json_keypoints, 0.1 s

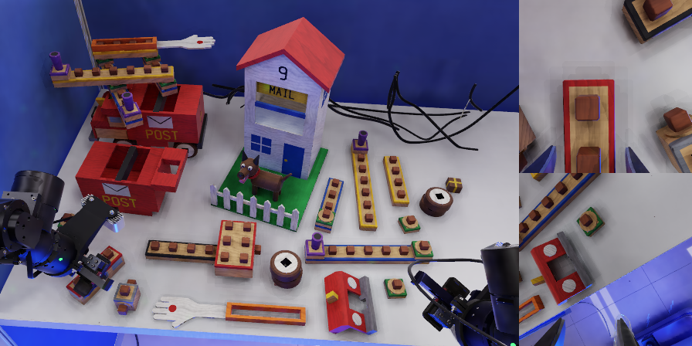R 260 -268 153, 54 4 -84, -53 -76 -38, 31. L 404 241 39, 32 -22 -92, -57 -82 0, 44. Camera 8 -6 701, 68 -4 -73, -2 -100 3
{"right": {"points": [195.7, -272.8, 254.2, 273.6, -248.3, 162.6, 246.4, -286.8, 143.3]}, "left": {"points": [366.1, 267.2, 149.8, 385.5, 214.9, 38.8, 422.3, 267.7, 39.0]}}

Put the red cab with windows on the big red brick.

{"right": {"points": [186.3, -277.0, 248.9, 266.9, -256.6, 158.7, 242.8, -298.8, 142.2]}, "left": {"points": [367.9, 264.6, 141.1, 401.2, 230.7, 30.4, 412.5, 247.2, 30.5]}}
